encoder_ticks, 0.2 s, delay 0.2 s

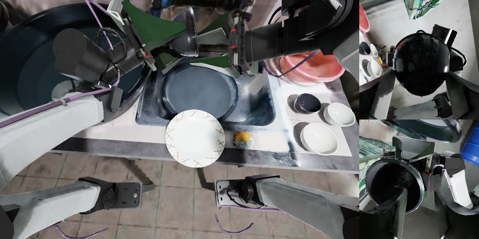R joints 6 80 83 -59 -53 101, 286 -42 533, 25 83 -50, -91 2 -42, 42. L joints -15 83 43 64 47 -95, 314 -8 535, 41 -87 27, -30 14 94, 77. Camera 42 4 752, 39 -2 -92, -2 -100 2
2117,2960,2998,1371,1448,3200,42,1878,2998,2540,2771,2588,965,77

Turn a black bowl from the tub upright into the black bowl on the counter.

2120,2962,2996,1375,1459,3206,42,1878,2998,2540,2771,2588,965,36
